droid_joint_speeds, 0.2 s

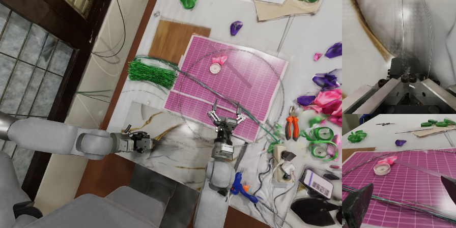R joints -77 79 32 115 11 -25 -3, 537 -210 109, 94 14 -30, 14 -99 -1, 88. L joints -18 -34 84 -134 -67 41 -10, 262 40 58, 14 -45 -88, -96 -27 -1, 1. Camera 382 -136 776, 4 21 -98, 32 -93 -19

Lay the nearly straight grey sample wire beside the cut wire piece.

[0.00, 0.00, 0.00, 0.00, 0.00, 0.00, 0.00, 0.00, 0.46, -0.46, -0.01, -0.30, -0.71, -0.01, -1.43, 1.00]
